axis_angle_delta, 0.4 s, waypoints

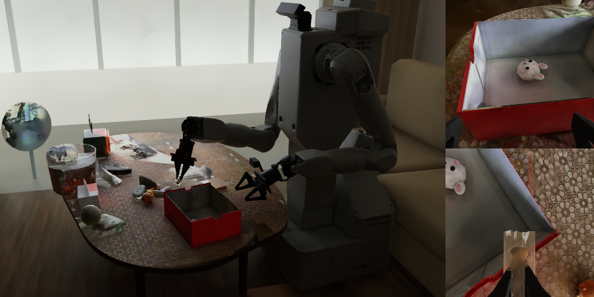R 637 66 151, 35 39 -85, 89 -43 16, 10. L 438 248 138, 92 2 -40, 2 -100 1, 89. Camera 1034 1712 892, -31 -89 -34, -94 33 0

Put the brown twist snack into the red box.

right position: 0.5 7.7 -2.5; rotation: -0.53 -0.42 0.74 15.1; gripper: 0.4
left gripper: 8.9
